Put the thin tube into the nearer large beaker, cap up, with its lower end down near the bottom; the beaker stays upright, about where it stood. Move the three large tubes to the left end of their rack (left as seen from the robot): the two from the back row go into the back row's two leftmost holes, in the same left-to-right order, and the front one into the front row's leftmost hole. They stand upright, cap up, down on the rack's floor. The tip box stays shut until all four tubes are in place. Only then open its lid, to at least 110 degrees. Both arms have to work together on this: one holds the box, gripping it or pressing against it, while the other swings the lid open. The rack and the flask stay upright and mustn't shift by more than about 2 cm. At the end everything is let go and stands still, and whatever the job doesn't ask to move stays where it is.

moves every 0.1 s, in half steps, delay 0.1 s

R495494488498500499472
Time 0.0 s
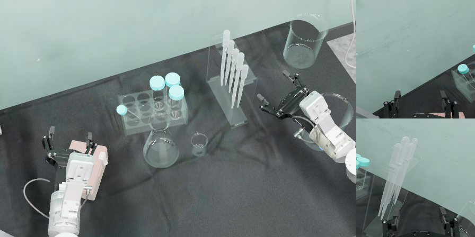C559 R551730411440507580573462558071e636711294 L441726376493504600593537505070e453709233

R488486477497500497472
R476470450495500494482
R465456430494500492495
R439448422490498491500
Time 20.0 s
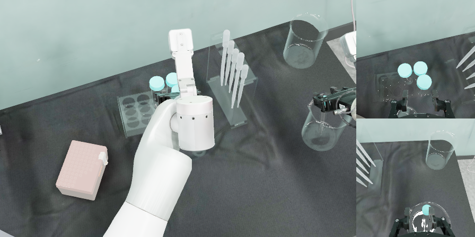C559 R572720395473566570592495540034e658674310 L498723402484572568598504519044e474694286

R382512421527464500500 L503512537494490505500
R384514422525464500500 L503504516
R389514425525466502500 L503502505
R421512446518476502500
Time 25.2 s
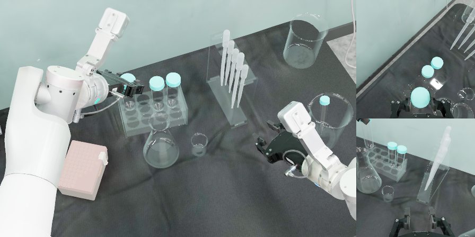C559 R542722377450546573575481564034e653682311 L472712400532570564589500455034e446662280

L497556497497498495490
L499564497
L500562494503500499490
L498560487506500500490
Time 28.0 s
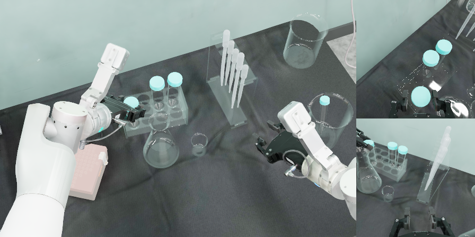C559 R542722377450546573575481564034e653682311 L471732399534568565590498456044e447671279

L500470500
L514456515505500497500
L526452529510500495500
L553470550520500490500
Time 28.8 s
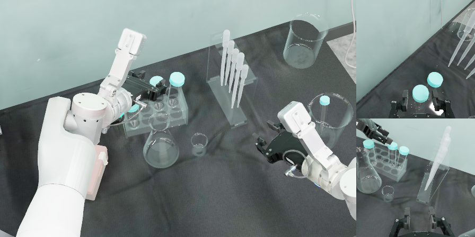C559 R542722377450546573575481564034e653682311 L484724411539553575589499455044e453673284

L507500504
hold
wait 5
L503512505
L507526511
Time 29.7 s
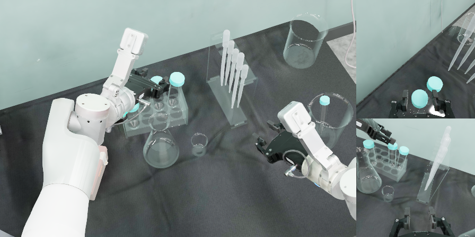C559 R542722377450546573575481564034e653682311 L485724412539551577589498455044e455675285

L506534506
L504534501
L500526500
L501520498
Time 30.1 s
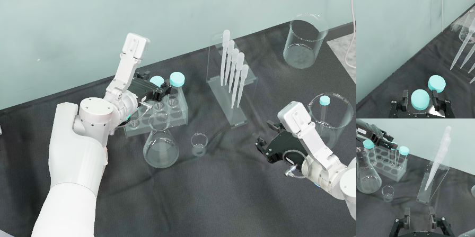C559 R542722377450546573575481564034e653682311 L486729413539551576589498455044e458676286

L501510498
L501506498
L500502500499502502460
L500502500499502502460
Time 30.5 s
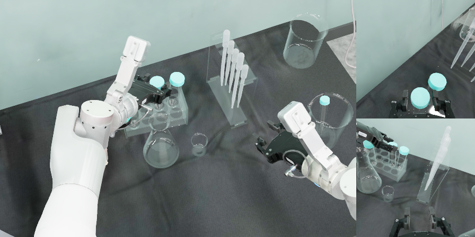C559 R542722377450546573575481564034e653682311 L486731413540551576589498455034e458677287

L499500502500500500468
L500500500500500500468
L500498500500500500468
L500488500
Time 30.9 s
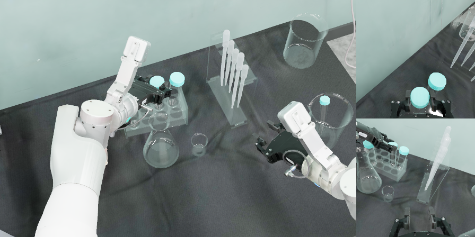C559 R542722377450546573575481564034e653682311 L486731413540551576589498455034e458677287

L499480502
L496460505
L496448505
L496436505
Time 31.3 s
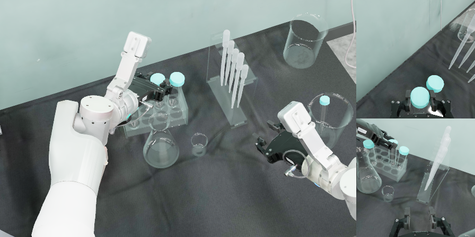C559 R542722377450546573575481564034e653682311 L486726413540552576589498455034e457675286

L497434503
L493432502
L491434501
L481452500502486501490
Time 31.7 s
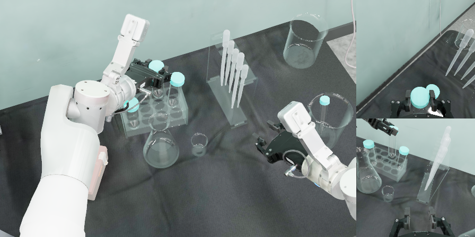C559 R542722377450546573575481564034e653682311 L486715413540552575589497454034e454671285

L473472500504474501490
L459488489504462501490
L445492483503450499490
L450500474503450499490e490552465
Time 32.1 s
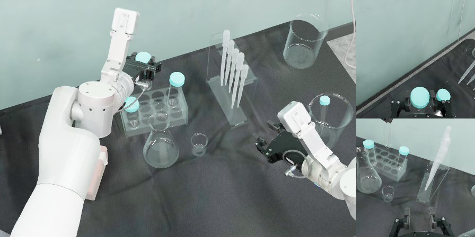C559 R542722377450546573575481564034e653682311 L475709413515550585599499483034e450674280

L457508470500454500490e503554476
L476512476499468497490
L490504486501482498490
L497500495500492500490
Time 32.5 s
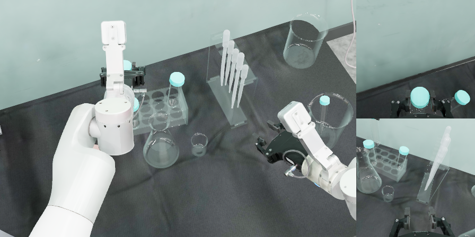C559 R542722377450546573575481564034e653682311 L468711408493550586600500508034e449681276

hold
hold
hold
hold
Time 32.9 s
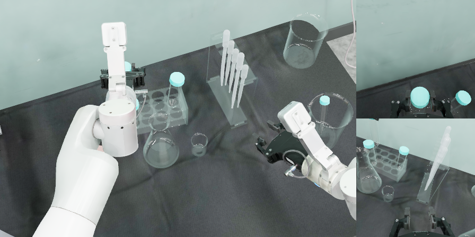C559 R542722377450546573575481564034e653682311 L468711408492550586600500509034e450682276

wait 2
L500514500
L503530499499500502490
L501554496
L503564497
L494566498495500496490
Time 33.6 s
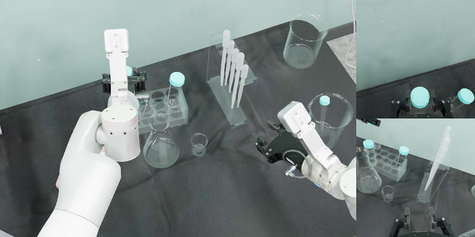C559 R542722377450546573575481564034e653682311 L469718408492550586600500509034e451684276

L491562501494500492490
L489550501
L496544499
L503532499
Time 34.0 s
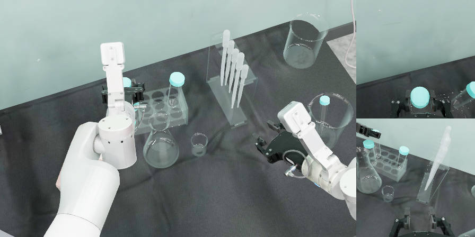C559 R542722377450546573575481564034e653682311 L467728408494552585600497509034e452686276

L503524497
L501514498
L501508498
hold
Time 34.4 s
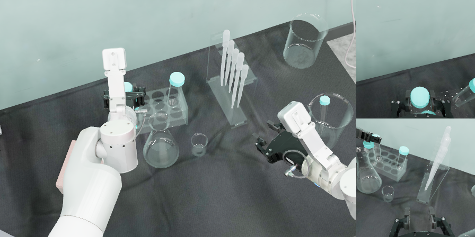C559 R542722377450546573575481564034e653682311 L468731408494552585600497509034e453687276

hold
hold
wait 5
L500500500500500500514
L500500500500500500512
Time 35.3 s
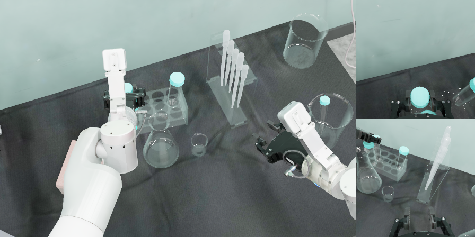C559 R542722377450546573575481564034e653682311 L468731408493552585600497509035e453687276

L500500500500500500509
hold
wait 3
L500486500
L500470500
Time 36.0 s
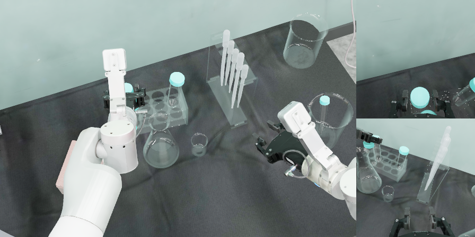C559 R542722377450546573575481564034e653682311 L468731408494552585600497509044e453687276

L509456505497504501500
L522452509494510505500
L565468520488522511500
L602488528481532515500
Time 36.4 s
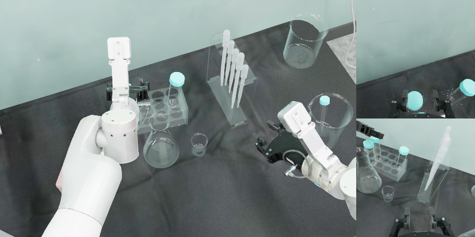C559 R542722377450546573575481564034e653682311 L472725409497556583600500503044e453683279

L612496529477534514500
L602494530479532514500
L568492524486522512500
L539492516491514508500
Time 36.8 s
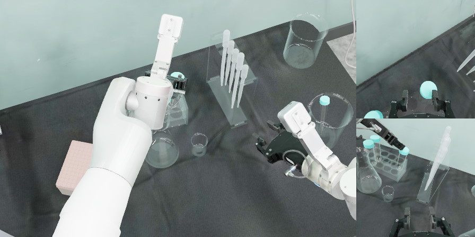C559 R542722377450546573575481564034e653682311 L496724414511569571597509477044e464674291

L512496508496506505500
L499496504
hold
hold
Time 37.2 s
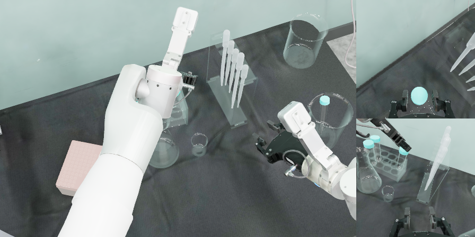C559 R542722377450546573575481564034e653682311 L497724415511571570596510474044e468671295

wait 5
L500512506499498497500
L501526511
L506532508
L504534501
L503526499
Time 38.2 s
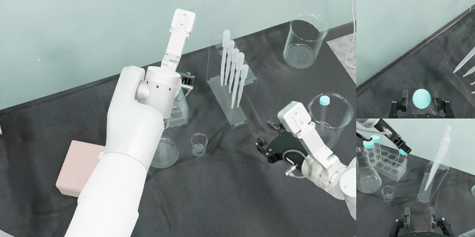C559 R542722377450546573575481564034e653682311 L497729417511571570596510475044e470672295

L503520499
L504510499
L505506497
L507504498500502500460
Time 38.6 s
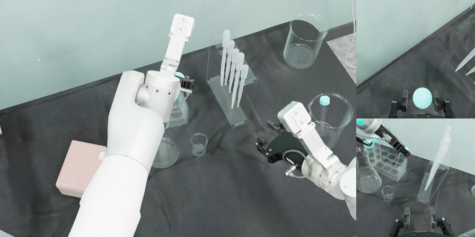C559 R542722377450546573575481564034e653682311 L496731417511571570596509475044e471673295

L504502499500502500460
L504502499500500500468
L503502499501500498468
L504502499499500497468
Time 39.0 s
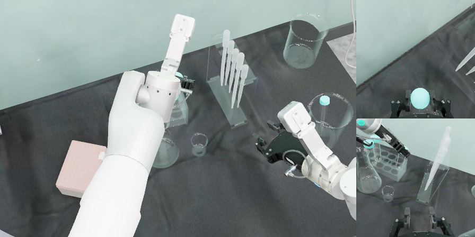C559 R542722377450546573575481564034e653682311 L496731417511571570596510475033e471673296

L506492500
L508482501
L509462505
L511450506
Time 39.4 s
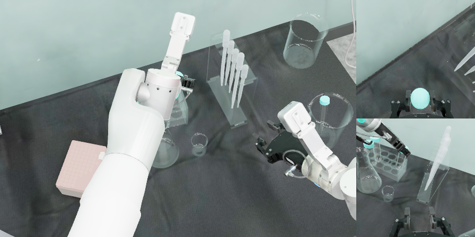C559 R542722377450546573575481564034e653682311 L497729417511572569596509475033e471672296

L510440507
L510438507
L503434503503502499490
L498432499503504499490
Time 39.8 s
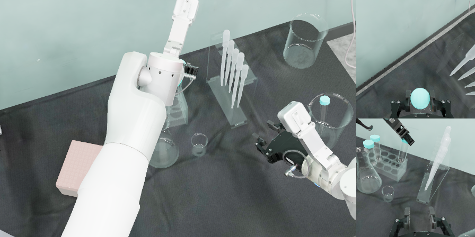C559 R542722377450546573575481564034e653682311 L498717417511572569596509475033e468667296

L456456486505514491490
L424478476507522485490
L393500468506518489490
L410498472506520489490
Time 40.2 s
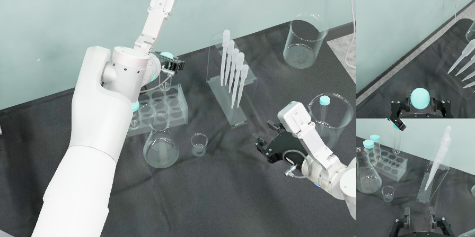C559 R542722377450546573575481564034e653682311 L489711414524568569593503464033e460664292

L440500479504514493490
L456500488503506497490
L487500494
L494500498
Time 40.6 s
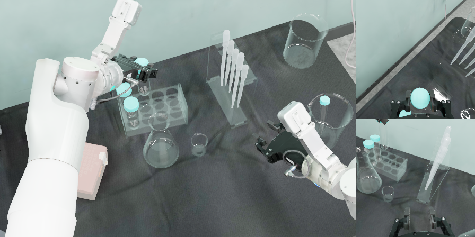C559 R542722377450546573575481564034e653682311 L477711410534565568590500456033e453663287

hold
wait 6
L501518503
L501534504501500504490
L502556501
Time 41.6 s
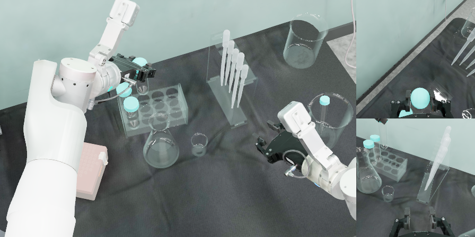C559 R542722377450546573575481564034e653682311 L477712411534564569589501455033e453663287

L503562499
L504566499497498503490
L508562502494498506490
L510550501496500505490
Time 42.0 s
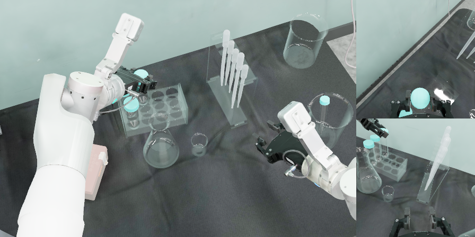C559 R542722377450546573575481564034e653682311 L477723411531566569590503456033e456667288

L504540499
L499532497
L499524497
L500514500
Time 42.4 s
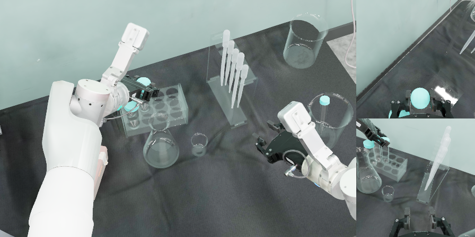C559 R542722377450546573575481564034e653682311 L478730411530567568590504456033e458670289

L501508498
L503504499
L503504499
L500504500
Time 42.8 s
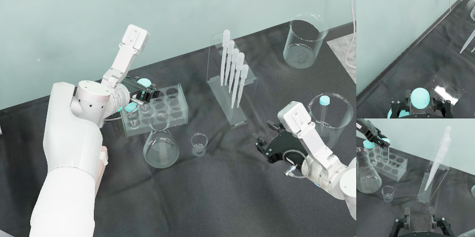C559 R542722377450546573575481564034e653682311 L478731411531567568589504456033e459670289

L500504500
L500504500
L501504498
L501504498
L501504498
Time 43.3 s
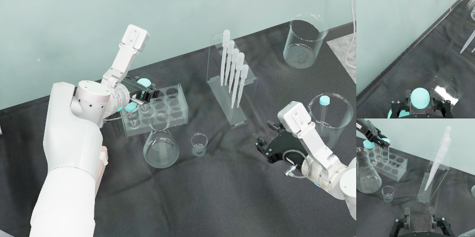C559 R542722377450546573575481564034e653682311 L478731411531567568589504456033e459670290

L498504499
L498504499
L500504500
L503504499
L503504499
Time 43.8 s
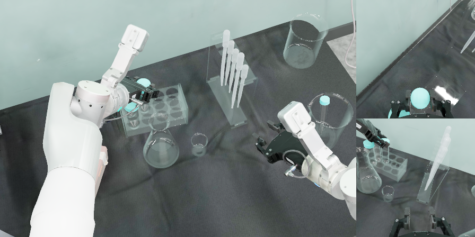C559 R542722377450546573575481564034e653682311 L478731411530567568590504456033e459670290

hold
L500504500
L500504500
hold
hold
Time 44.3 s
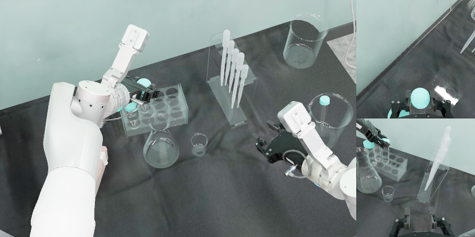C559 R542722377450546573575481564034e653682311 L478731411530567568590504456033e459670290

L501502498500500500514
L501502498500500500512
L498502499500500500510
hold
hold
